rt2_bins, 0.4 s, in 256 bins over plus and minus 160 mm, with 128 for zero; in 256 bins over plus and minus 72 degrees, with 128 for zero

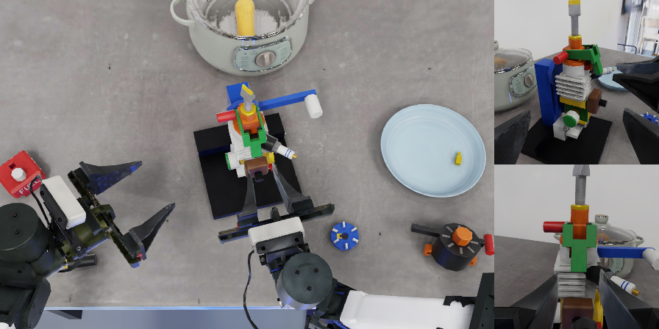R 290 -23 197, 97 23 0, 23 -97 3, 33. L 264 137 221, 60 -79 -13, -80 -60 1, 80. Camera 2 6 878, 41 -1 -91, -2 -100 0

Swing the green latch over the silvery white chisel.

0 142 130 127 128 128 127 156 128 128 128 128 128 128 25
